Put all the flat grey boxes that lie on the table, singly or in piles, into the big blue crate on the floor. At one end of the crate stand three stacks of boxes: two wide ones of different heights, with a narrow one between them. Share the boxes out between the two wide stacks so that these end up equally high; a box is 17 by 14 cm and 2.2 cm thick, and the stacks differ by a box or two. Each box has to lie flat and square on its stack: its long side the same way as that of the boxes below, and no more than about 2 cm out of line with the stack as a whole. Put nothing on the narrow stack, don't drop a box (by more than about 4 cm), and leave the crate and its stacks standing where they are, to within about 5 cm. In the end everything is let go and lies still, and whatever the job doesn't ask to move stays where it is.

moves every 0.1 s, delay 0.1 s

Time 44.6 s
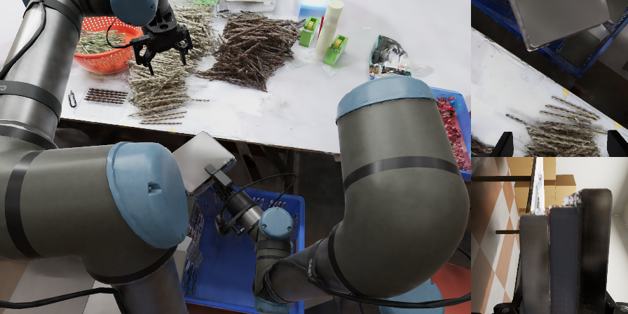C559 R478688354433499574501400499064 L453634402500600500410500456087

hold
R497502501500499499490
R487509501500497499490
R472520502500493498490
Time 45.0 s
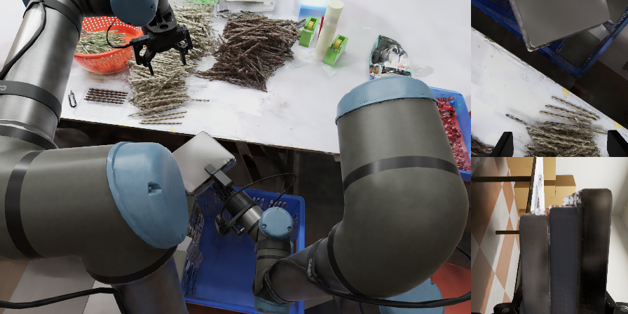C559 R477689355433499574501400499064 L453634402500600500410500456087

R459532503500490498490
R451544505500487497490
R448557505500485496490
R449568506500483496490
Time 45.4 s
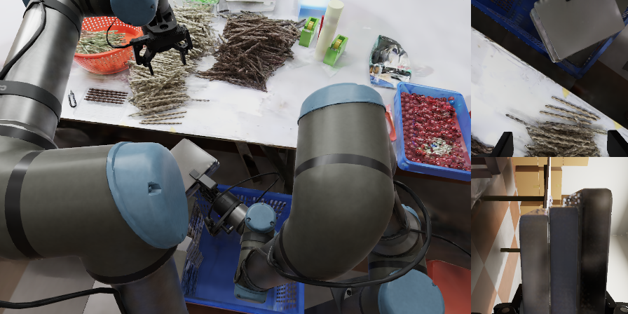C559 R462701355423501564498400499064 L453634402500600500410500456087

R454578506499482496490
R462585506498482496490
R473590503497482496490
R483590501497483497490
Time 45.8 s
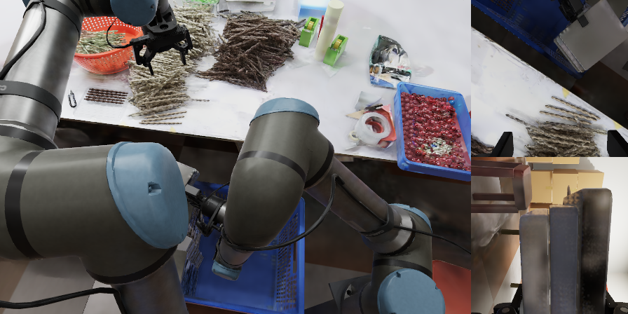C559 R446730357411507545492400500064 L453634402500600500410500456087

R494587498497484498490
R501579497498486498490
R507567495498488498490
R507551495498491499490
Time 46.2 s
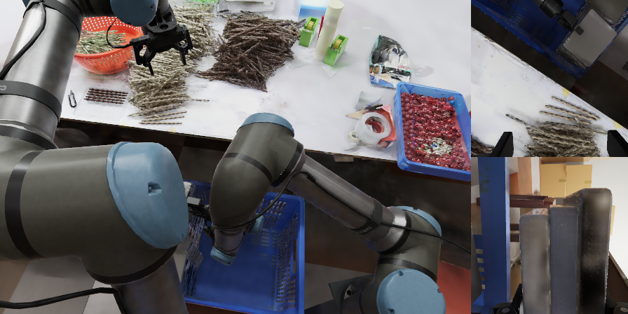C559 R444761356404511527489401502064 L453634402500600500410500456087

R506531496499494500490
R503513499
R501503500
hold
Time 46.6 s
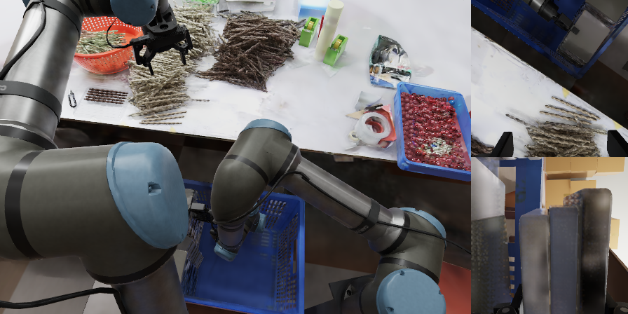C559 R446772355403512520488401502064 L453634402500600500410500456087

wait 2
R498505502
R497510503
R496514504
R497515504
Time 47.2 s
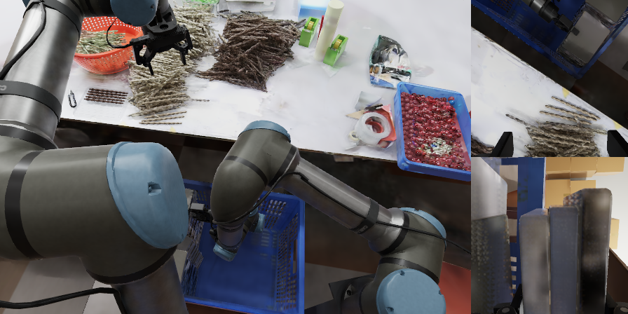C559 R445774355403512520489401502064 L453634402500600500410500456087

R497515504499501500490
R498515504
R498515504
R497515504
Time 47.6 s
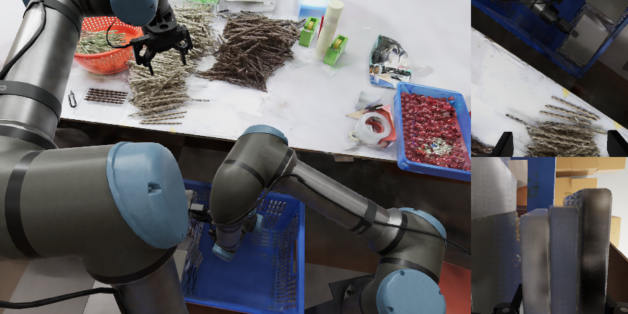C559 R444779357403512521489401503064 L453634402500600500410500456087

R497514504500501499490
R497513505
R497511505
R496510504
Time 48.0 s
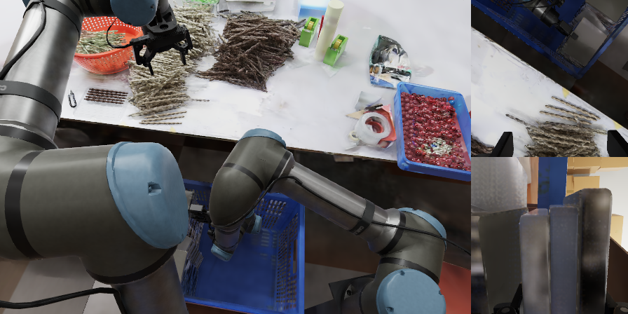C559 R443784358403512521488401503064 L453634402500600500410500456087

R498504503500500500514
R499500501500500500508
R500499501499500492513
R499500501497500484511
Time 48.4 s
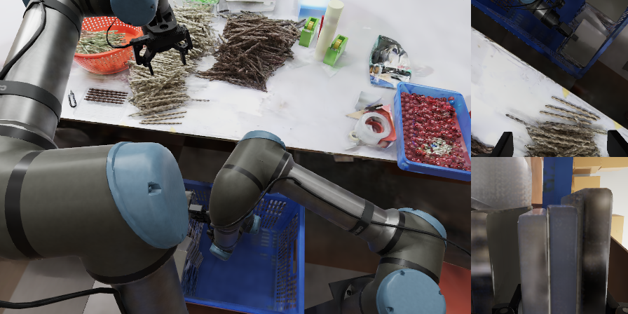C559 R442786359403513521487401503070 L453634402500600500410500456087

R497500502496500479508
R497501500496500479506
R496501501496500479510
R497501500496500478506
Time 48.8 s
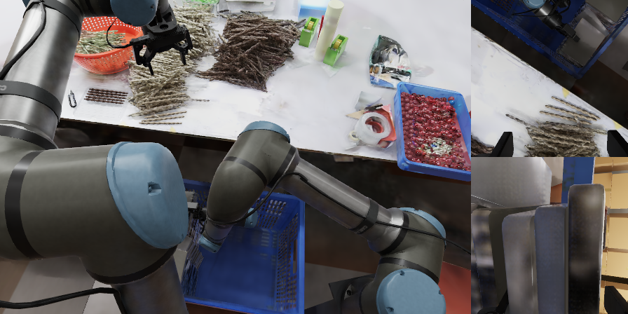C559 R442787359410538520463407507082 L453634402500600500410500456087

R501504500497500487505
R506507498499500495500
R510510498
R514510497
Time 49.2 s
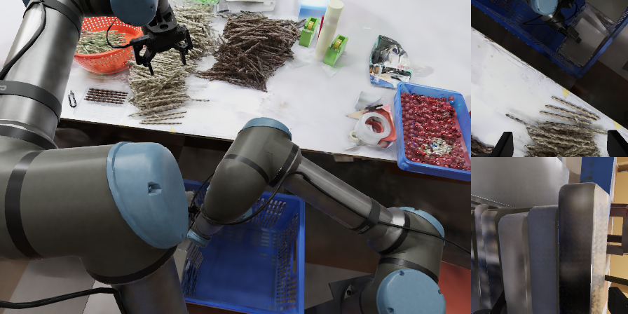C559 R442788359416551519450414510087 L453634402500600500410500456087

R515508498
R513499498500500501500
R511493498501500503500
R508486498501500505500
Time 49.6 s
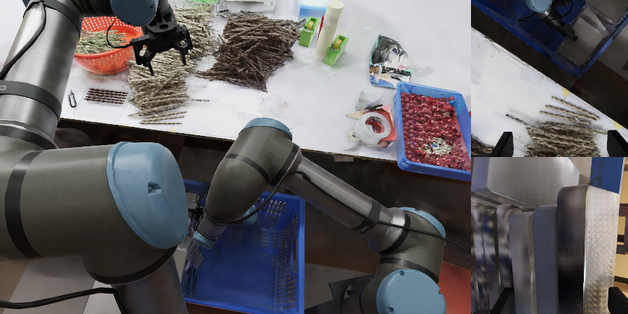C559 R447790358416550519450414509087 L453634402500600500410500456087

R506484499501500506500
R505482500501500506500
R505483500501500505500
R505482500501500505500
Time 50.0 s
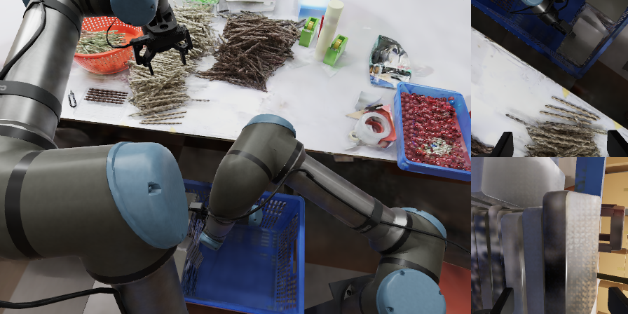C559 R449785357412544520457410508087 L453634402500600500410500456087

R505484500501500505500
R506485500501500504500
R507485499
R508484499
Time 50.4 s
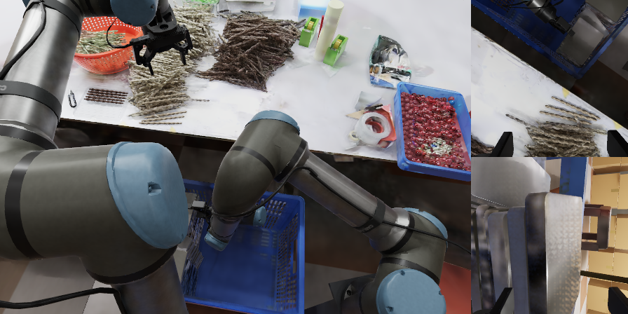C559 R451779357410539520461408507087 L453634402500600500410500456087

R508485499
R505491500
R502496500
hold
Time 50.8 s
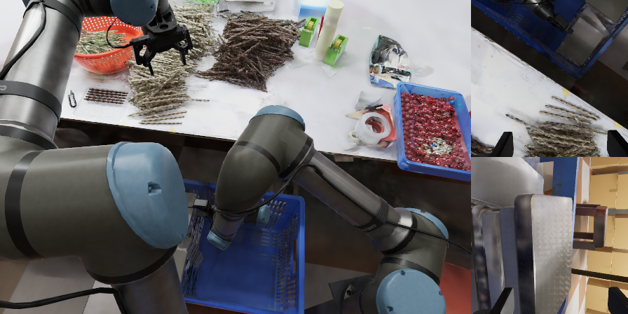C559 R453775357410539520462408507087 L453634402500600500410500456087

hold
R498504501
R496510502
R494515503
R494517502
R495515501
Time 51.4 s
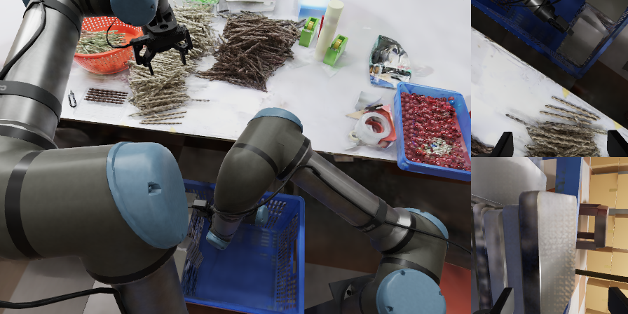C559 R452778358410539520462408507087 L453634402500600500410500456087

R495515501
R495514501
R494514501
R493513501
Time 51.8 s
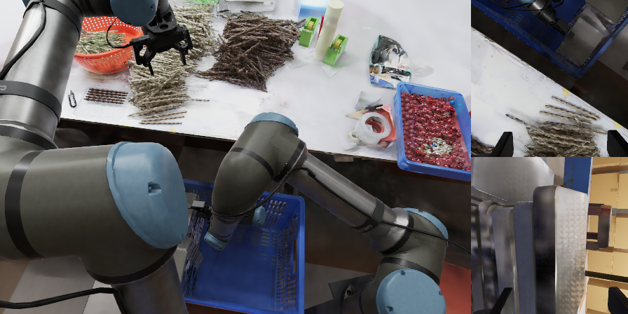C559 R450783358410539520462408507087 L453634402500600500410500456087

R492508501
R491504501
R492502500
R491502501
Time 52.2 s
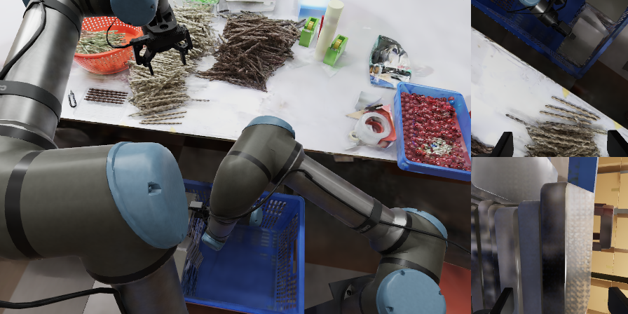C559 R447785359410539520462408507087 L453634402500600500410500456087

R491502500
R491501501
R500500499
R509499497
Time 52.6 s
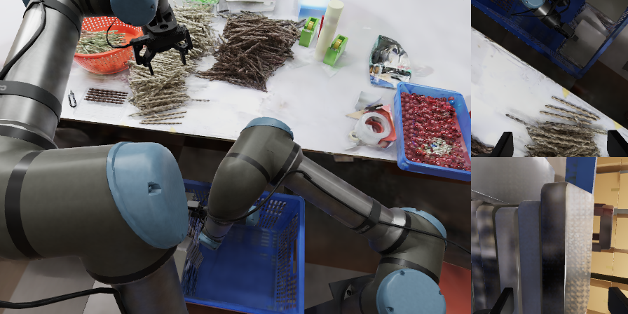C559 R444785360410539520462408507087 L453634402500600500410500456087

R515498496
R514495498
R513495498
R508496498
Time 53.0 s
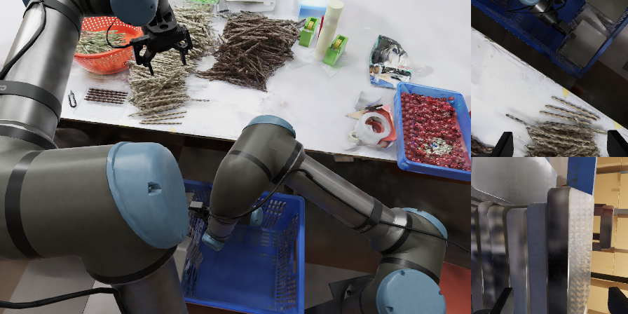C559 R448784358410539520462408507087 L453634402500600500410500456087

R506494499
R506490499
R509486499
R508486499
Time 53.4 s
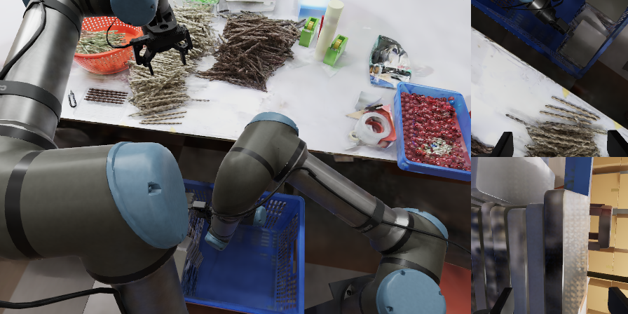C559 R451782358410539520462408507087 L453634402500600500410500456087

R508486499
R508486498
R509485498
R507488499
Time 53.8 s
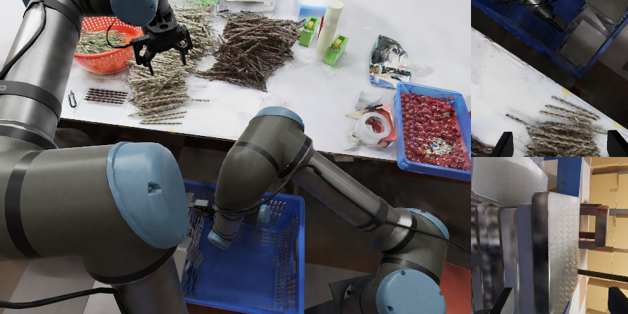C559 R454777357410539520462408507087 L453634402500600500410500456087

R504493500
R501498500
hold
hold
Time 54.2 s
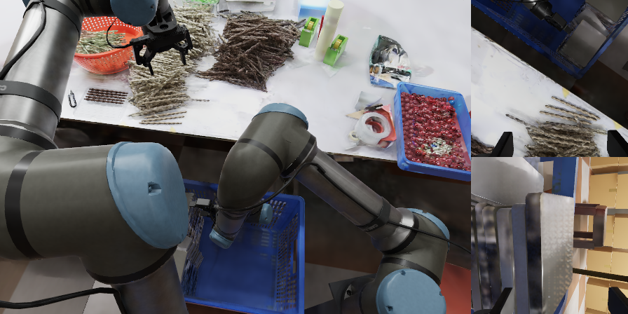C559 R456774357410539520462408507087 L453634402500600500410500456087

hold
hold
hold
hold
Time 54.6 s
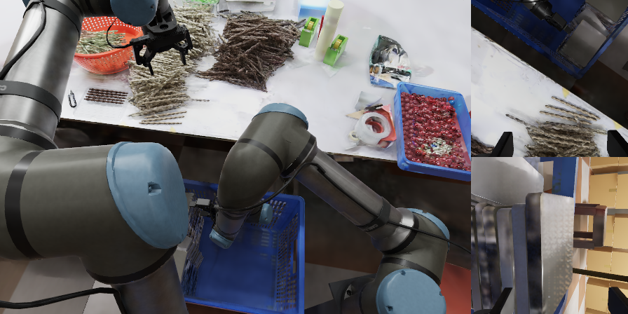C559 R456774357410539520462408507087 L453634402500600500410500456087

hold
hold
hold
hold
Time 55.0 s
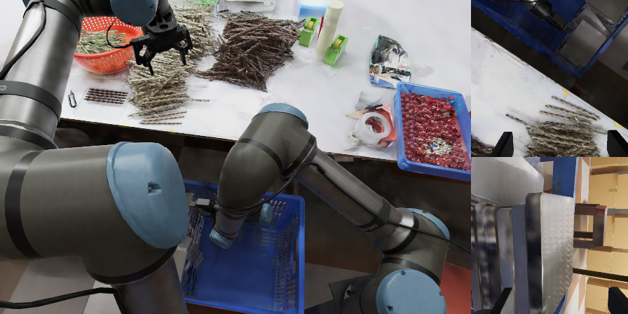C559 R456774357410539520462408507087 L453634402500600500410500456087

hold
hold
hold
hold
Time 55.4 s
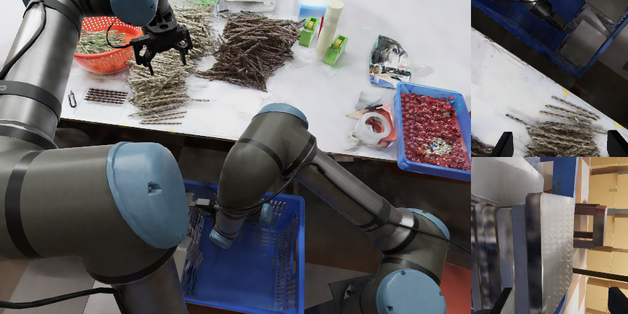C559 R456774357410539520462408507087 L453634402500600500410500456087

done
